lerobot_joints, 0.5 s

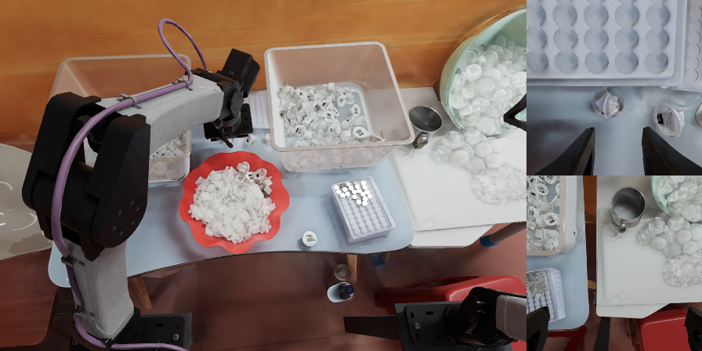R joints -12 74 92 -80 -5 -12, 274 -353 314, 47 0 -88, 2 -100 1, 90. L joints -27 120 87 -38 -11 -32, 434 129 63, 37 3 -93, 12 -99 2, 31. Camera 23 78 652, 44 -4 -90, -4 -100 2
{"right_j1.pos": -12.1, "right_j2.pos": 74.4, "right_j3.pos": 91.5, "right_j4.pos": -79.6, "right_j5.pos": -5.4, "right_j6.pos": -12.2, "right_grip.pos": 100, "left_j1.pos": -26.7, "left_j2.pos": 120.3, "left_j3.pos": 87.2, "left_j4.pos": -37.8, "left_j5.pos": -11.3, "left_j6.pos": -31.6, "left_grip.pos": 35}

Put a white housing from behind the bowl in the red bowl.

{"right_j1.pos": -12.1, "right_j2.pos": 74.4, "right_j3.pos": 91.5, "right_j4.pos": -79.6, "right_j5.pos": -5.4, "right_j6.pos": -12.2, "right_grip.pos": 100, "left_j1.pos": -25.9, "left_j2.pos": 121.5, "left_j3.pos": 85.7, "left_j4.pos": -35.0, "left_j5.pos": -10.8, "left_j6.pos": -30.8, "left_grip.pos": 42}
